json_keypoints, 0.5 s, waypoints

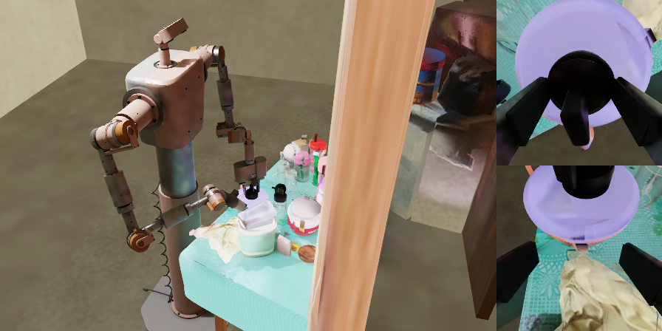R 278 14 81, 16 65 -74, 97 -24 0, 78. L 308 112 104, 4 2 -100, -75 -65 -4, 56. Camera 862 -1479 1394, -28 78 -56, 94 34 0
{"right": {"points": [259.5, -64.3, 169.7, 230.6, 25.8, 81.1, 325.9, 2.6, 80.8]}, "left": {"points": [303.2, 108.7, 223.8, 278.8, 86.6, 102.2, 336.6, 136.7, 105.6]}}

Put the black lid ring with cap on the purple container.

{"right": {"points": [258.1, -63.0, 170.5, 230.4, 26.7, 81.1, 325.4, 2.4, 81.1]}, "left": {"points": [304.1, 108.5, 223.8, 274.5, 82.1, 102.1, 340.9, 141.2, 105.7]}}
